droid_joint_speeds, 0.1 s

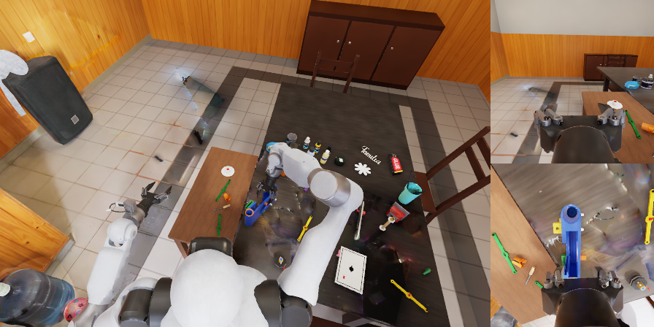R joints -110 -68 56 81 -127 -31 61, 486 -168 137, -19 17 -97, -65 -76 -1, 61. L joints 77 -46 -51 -120 -50 34 7, 540 320 185, 93 -28 -25, -28 -96 5, 90. Camera -119 -62 1162, 63 -1 -77, 1 -100 2

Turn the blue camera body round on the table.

[-0.16, 0.22, 0.33, 0.01, -0.24, 0.21, 0.17, 0.78, 0.00, 0.00, 0.00, 0.00, 0.00, 0.00, 0.00, 0.00]
